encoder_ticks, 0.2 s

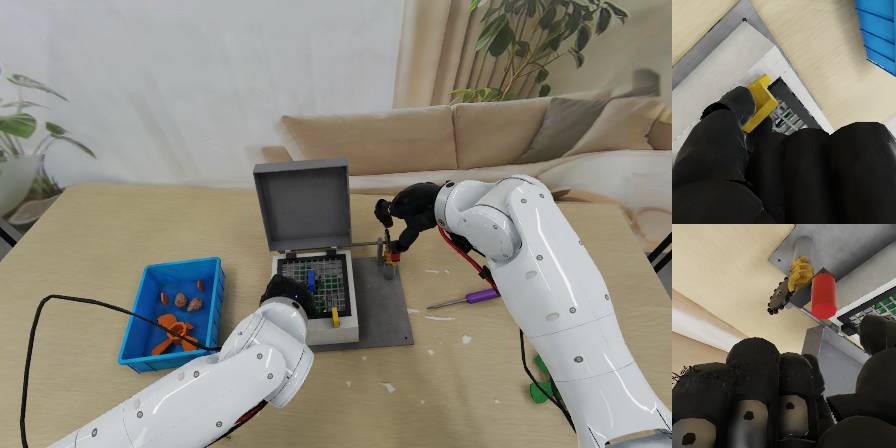R joints -64 -68 72 -92 -64 -24 48, 541 -104 195, -7 42 -90, -98 -18 -1, 39, tips -23 -105 223, -16 -165 199, -1 -115 125, 6 -114 112, 16 -123 109. L joints 72 -64 -34 -107 95 25 -60, 417 99 93, 1 1 -100, 100 7 1, 7, tips 5 139 203, 8 148 185, 0 121 121, 2 119 99, 18 123 95. Camera 87 -23 721, 68 5 -74, 1 -100 -5
1320,1277,2864,1001,1321,1772,2596,39,-23,-105,223,-16,-165,199,-1,-115,125,6,-114,112,16,-123,109,2872,1323,1656,836,3134,2332,1369,7,5,139,203,8,148,185,0,121,121,2,119,99,18,123,95

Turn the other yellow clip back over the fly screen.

1320,1277,2864,1001,1321,1772,2596,42,-23,-106,223,-16,-165,199,-1,-115,125,6,-114,112,15,-123,108,2873,1323,1656,835,3134,2333,1368,0,5,139,203,8,148,185,0,121,121,2,119,99,18,123,95
